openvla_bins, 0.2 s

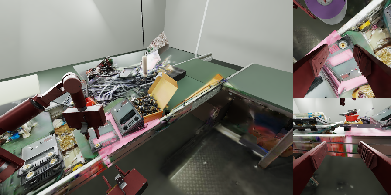R -164 353 588, -72 -27 64, 69 -39 62, 60. L -264 191 626, 9 88 46, -100 7 6, 44. Base. Camera 638, 0 -81 -58

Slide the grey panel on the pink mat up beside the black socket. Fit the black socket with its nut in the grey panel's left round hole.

done
